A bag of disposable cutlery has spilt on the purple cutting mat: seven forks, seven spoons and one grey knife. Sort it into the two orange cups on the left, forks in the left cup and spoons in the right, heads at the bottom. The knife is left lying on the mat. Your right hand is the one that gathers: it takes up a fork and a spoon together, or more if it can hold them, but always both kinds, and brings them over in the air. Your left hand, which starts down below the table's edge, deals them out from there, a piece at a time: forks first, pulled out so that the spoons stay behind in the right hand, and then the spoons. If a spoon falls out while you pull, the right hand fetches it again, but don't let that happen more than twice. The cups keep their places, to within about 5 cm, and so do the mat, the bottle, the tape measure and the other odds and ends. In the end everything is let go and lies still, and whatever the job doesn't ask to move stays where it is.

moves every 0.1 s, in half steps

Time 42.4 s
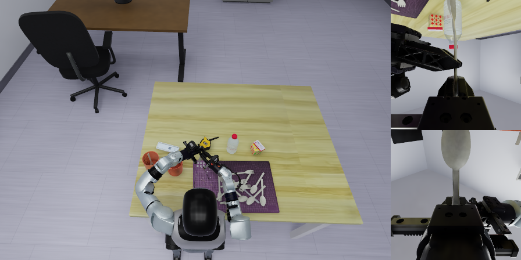C555 R505746393428476565433501426008e546767320 L509742394579530553444500583003e442738340

hold
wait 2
R499500502500500500520
R499500502500500500520
R499498502500500500515
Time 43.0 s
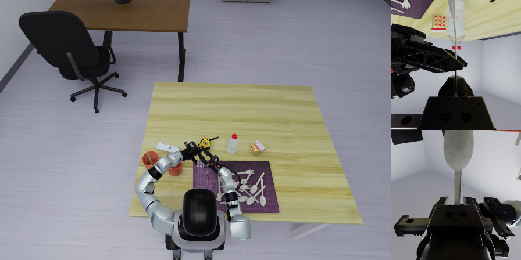C555 R505746393428477565433501426025e546767320 L510743393580531551446500584002e442738340

L495498507
L498498506
L498498506
hold
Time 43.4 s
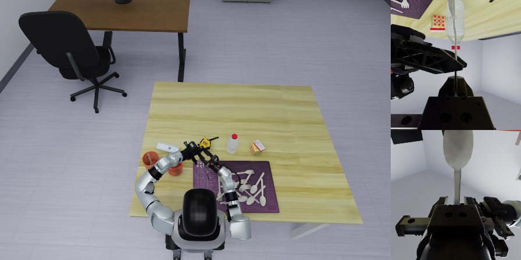C555 R505746394428477565433501426027e547767320 L510743393580531552446500584002e442738340

R507504473504494495500
R516510448507488490500
R485500437510476481500
R449488446513468475500
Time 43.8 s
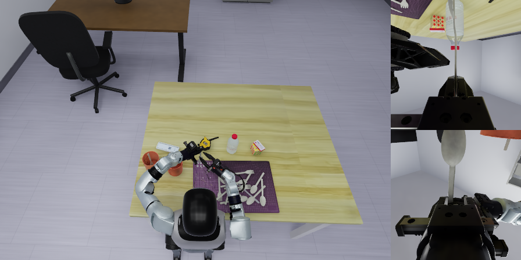C555 R505747387422480559439509421027e550768317 L510743394580531552445500584002e442738340

R432492451513464471500
R433500454513466469500
R440510453511468468500
R445514450512468466500
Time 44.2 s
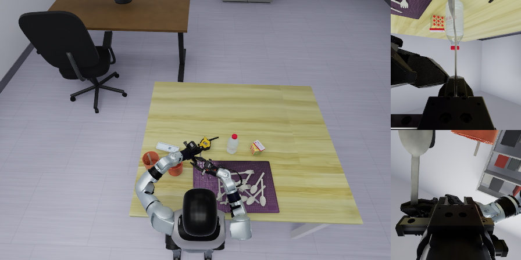C555 R493746379409491540460525412027e552766321 L510743394580531552445500584002e442738340

R452522449510470465500
R458526450511472463500
R466530453509474463500
R472534453509474463500
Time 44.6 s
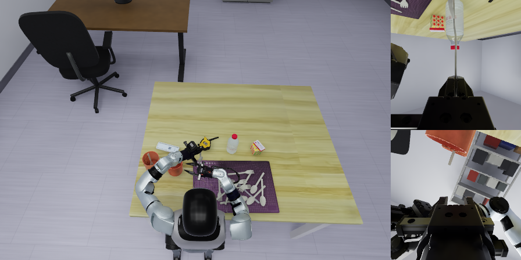C555 R486750371403510523483537409027e553763325 L510743394580531552445500584002e442738340

R480540455509474463500
R486542457510476461500
R493546460508478460500
R499548462508480460500
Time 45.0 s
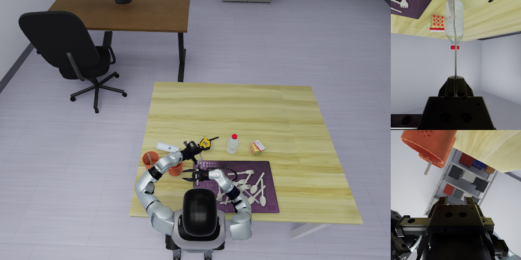C555 R483757363406532509506544410027e555759328 L510743394580531552445500584002e442738340

R508550466508482460500
R515550470509482458500
R524552473507484457500
R531552478507486457500
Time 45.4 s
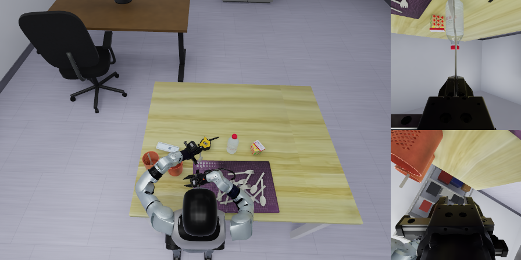C555 R485766357416555500528544415027e558756331 L510743394580531552445500584002e442738340

R538552482507488457500
R545550487508488456500
R552548490508490456500
R559546495508494456500
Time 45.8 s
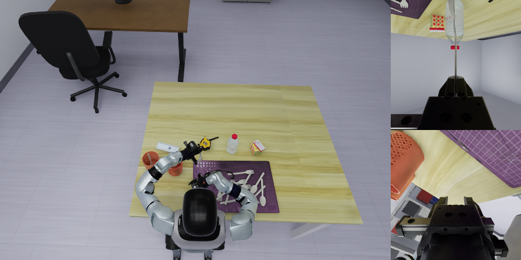C555 R493775354434575497546537420027e561752333 L510743394580531552445500584002e442738340

R567544496506496455500
R570540499506498455500
R577534502505500457500
R581530504505500457500
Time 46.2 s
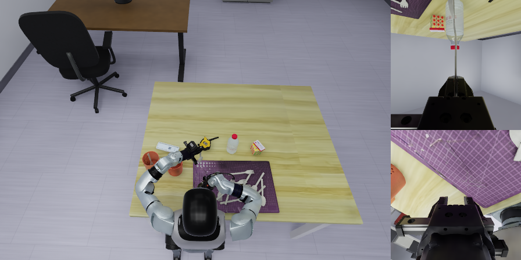C555 R503782352454589497557527422027e564748333 L510743394580531552445500584002e442738340

R556516506505502472500
R555512508505504472500
R568512509505506467500e520464504
R561508511505506472500e519462506
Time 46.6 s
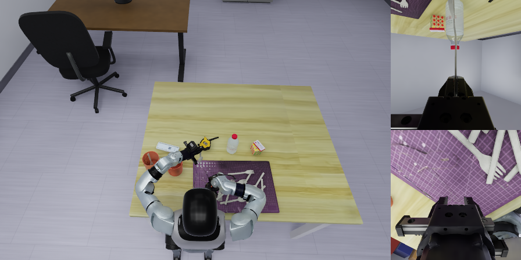C555 R516785353476597501561516423027e568743334 L510743394580531552445500584002e442738340

R561506504503506473500
R561506500500508474500
R565502506503508473500
R553498508503508477500
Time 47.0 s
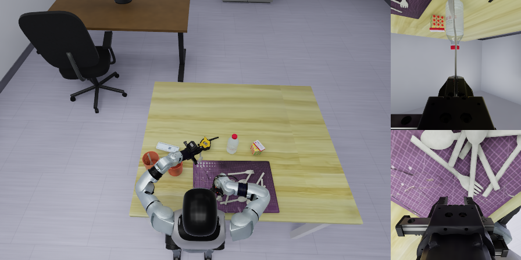C555 R526787353492600501562506422027e571738334 L510743394580531552445500584002e442738340

R544496508503508482500e511468500
R536496507504508486500e510466502
R531498504502506490500
R524500499499506493500
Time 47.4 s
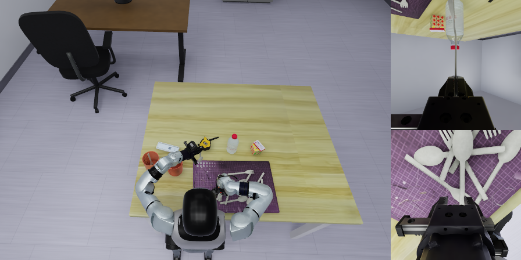C555 R533787353501600503561501420027e572734334 L510743394580531552445500584002e442738340

R520498504501506494500
R517496505502506494500
R519496506503506493500
R521494507503506493500e504476502
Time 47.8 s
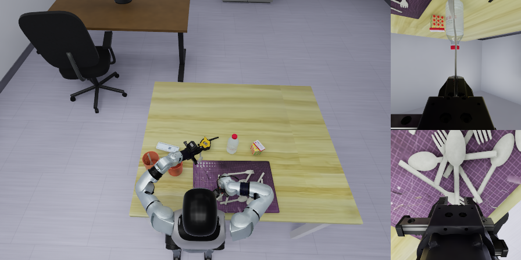C555 R535787353506600503560499420027e573732334 L510743394580531552445500584002e442738340

R515494511504504495500e501476503
R508496506
hold
R502498505
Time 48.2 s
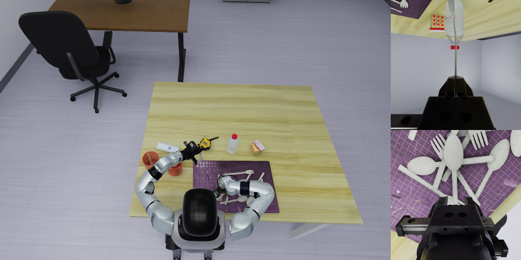C555 R537787353508600503559497419027e573730334 L510743394580531552445500584002e442738340

R501496507
R501496507
R501496507
R499496506
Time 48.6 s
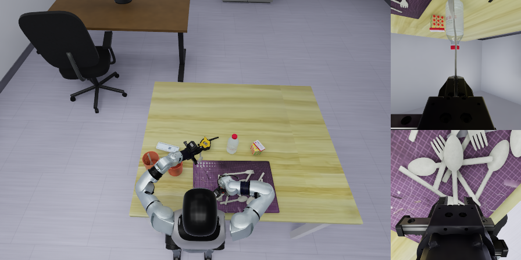C555 R537787353507600503559498419027e573730334 L510743394580531552445500584002e442738340

R500498504
hold
hold
hold
L489496500500498500500e494498498
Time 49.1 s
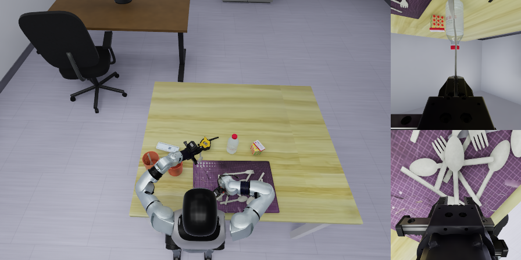C555 R537786354507600504558499419027e573730334 L510742394580531552445500584001e442738340

L461488505498494499500e481490488
L425474507496488500500e463480475
L397462502494486499500e449468461
L382448491494484498500e443462450
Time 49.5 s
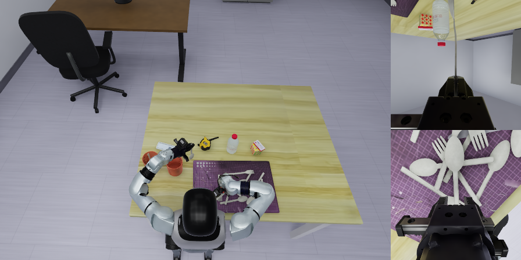C555 R537786354507600504558499419027e573730334 L495737396574532559438500578001e435734335

L381436478497486497500e444456442
L396430464497488497500e452456438
L414432457499492497500e463456443
L439446459500496500500e475464452
